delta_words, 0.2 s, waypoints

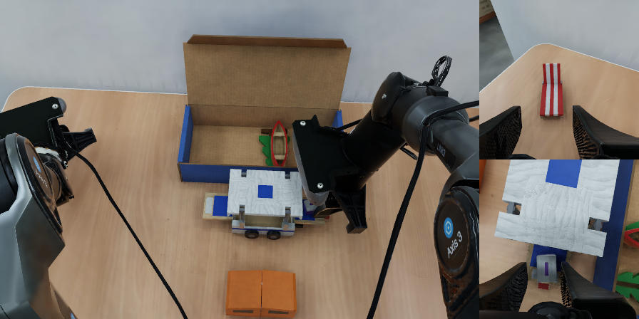R 117 594 323, -33 94 -4, -13 0 99, 32. L -331 604 447, -37 55 75, 90 0 45, 47. Camera 655, 0 83 56, 100 0 0

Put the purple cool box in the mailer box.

R left 3 down 5 away 1 cw 1 tipleft 1 close 32 L up 1 tipaway 1 close 1
